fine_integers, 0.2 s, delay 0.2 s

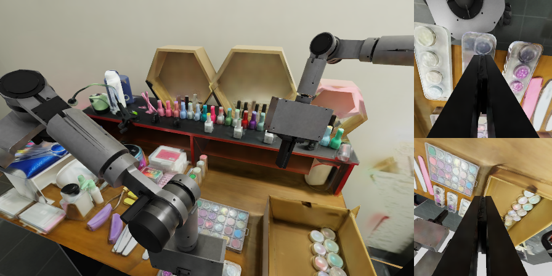R 535 -203 238, -25 21 -95, 0 -98 -21, 0. L 321 41 63, -1 2 -100, 23 97 1, 0. Base. Camera 120 2 580, 84 0 -54, -1 -100 0
53481,-20269,23798,-29052,-356,3747,0,32057,4091,6311,-3551,-31091,-234,0,0,0,0

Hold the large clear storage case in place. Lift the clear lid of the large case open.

53496,-20263,23801,-29049,-383,3738,0,36555,4426,4771,6370,-29094,-1570,0,-6,17,-6
